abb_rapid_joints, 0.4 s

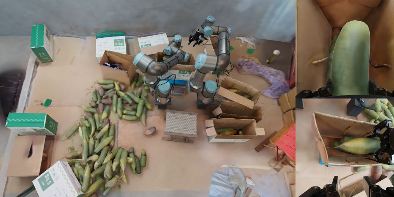R joints 79 -95 103 -86 -69 -11, 434 -64 470, -11 40 -91, 7 92 39, 50. L joints 50 -106 130 -114 -90 53, 349 97 341, 0 0 -100, 100 -5 0, 65. Camera -949 364 2039, 45 0 -89, 0 -100 0
T_ROB_R: MoveAbsJ [78.7,-95.3,102.9,-86.0,-68.6,-10.8], vmax, fine, tool0;
T_ROB_R: g_MoveTo 50.3;
T_ROB_L: MoveAbsJ [50.5,-105.8,130.2,-114.5,-90.0,53.1], vmax, fine, tool0;
T_ROB_L: g_MoveTo 65.4;

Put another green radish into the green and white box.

T_ROB_R: g_MoveTo 49.8;
T_ROB_L: MoveAbsJ [50.3,-94.8,140.4,-135.5,-90.0,52.9], vmax, fine, tool0;
T_ROB_L: g_MoveTo 25.2;
